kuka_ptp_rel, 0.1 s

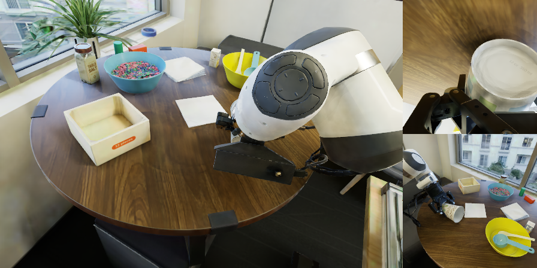R joints -12 7 37 -129 -54 116 125, 523 71 30, 23 -62 -75, 94 34 0, 73. Camera 423 511 400, 33 -67 -67, -85 -51 10

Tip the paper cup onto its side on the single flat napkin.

PTP_REL {A1 -0.91, A2 -1.48, A3 -0.08, A4 -0.43, A5 2.55, A6 1.76, A7 -2.37}
GRIP(77.7)
